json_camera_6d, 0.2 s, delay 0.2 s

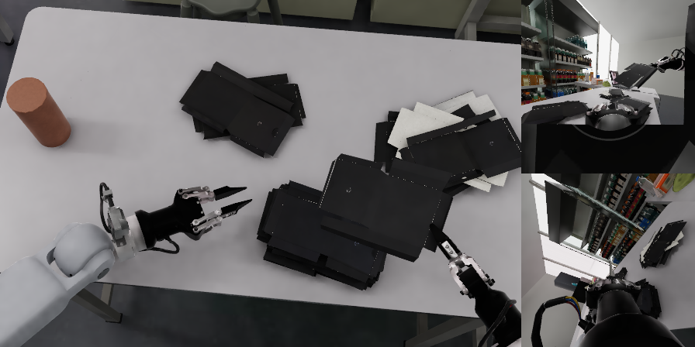R 257 82 908, -48 -76 45, 44 24 87, 1. L -30 40 1087, 92 -31 24, 38 83 -41, 25. Camera 1117, 0 -36 -93
{"right": {"position": [0.257, 0.082, 0.908], "rotation": [0.764, -0.609, -0.213, 0.435, 0.242, 0.867], "gripper": 0.001}, "left": {"position": [-0.030, 0.040, 1.087], "rotation": [0.075, -0.472, -0.878, 0.383, 0.827, -0.412], "gripper": 0.025}}

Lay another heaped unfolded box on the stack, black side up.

{"right": {"position": [0.256, 0.096, 0.929], "rotation": [0.794, -0.604, 0.067, 0.222, 0.391, 0.893], "gripper": 0.000}, "left": {"position": [-0.035, 0.013, 1.106], "rotation": [0.209, -0.207, -0.956, 0.314, 0.940, -0.135], "gripper": 0.023}}
